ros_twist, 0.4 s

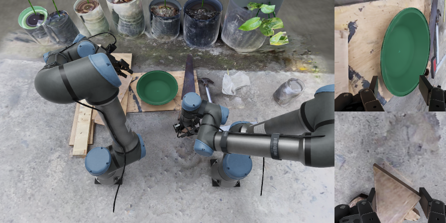R 212 -92 80, 0 -1 -100, -40 92 -1, 60. L 523 239 146, -12 -72 -68, -12 -67 73, 60. Camera -196 4 1071, 46 0 -89, 2 -100 1

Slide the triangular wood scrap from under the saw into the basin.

right_twist: {linear: {x: -0.002, y: 0.000, z: 0.029}, angular: {x: 0.00, y: 0.00, z: 0.00}}
right_gripper: {position: 0.037}
left_twist: {linear: {x: 0.000, y: 0.000, z: 0.000}, angular: {x: 0.00, y: 0.00, z: 0.00}}
left_gripper: {position: 0.060}
